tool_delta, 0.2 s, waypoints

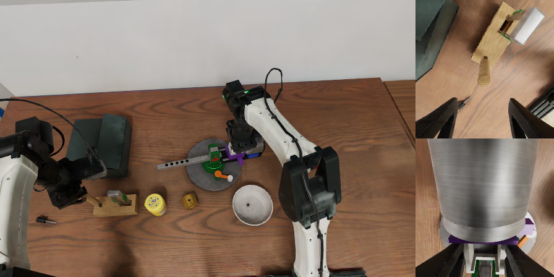R 94 709 361, -2 100 0, 24 0 -97, 35. L -344 624 187, 0 100 1, 57 1 -82, 52. Camera 819, -1 88 48, 100 1 0

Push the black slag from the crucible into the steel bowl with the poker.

R502500503500501501488 L500501498500500500500
